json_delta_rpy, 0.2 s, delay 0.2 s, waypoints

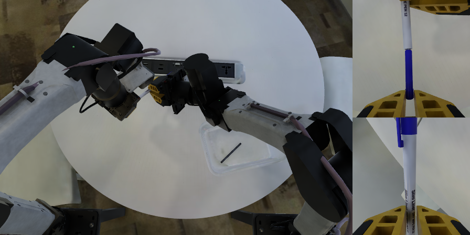R 358 70 99, 29 83 -47, -61 -22 -76, 8. L 286 134 149, 7 -5 -100, -63 -77 -1, 7. Camera 71 -8 725, 31 2 -95, 3 -100 -1

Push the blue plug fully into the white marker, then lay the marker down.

{"right": {"position": {"x": -0.2, "y": 0.1, "z": -0.2}, "rotation": {"roll": -0.1, "pitch": -0.4, "yaw": -0.2}, "grip": 0.00}, "left": {"position": {"x": -2.0, "y": -0.1, "z": -2.0}, "rotation": {"roll": 0.2, "pitch": 0.4, "yaw": 0.5}, "grip": 0.00}}
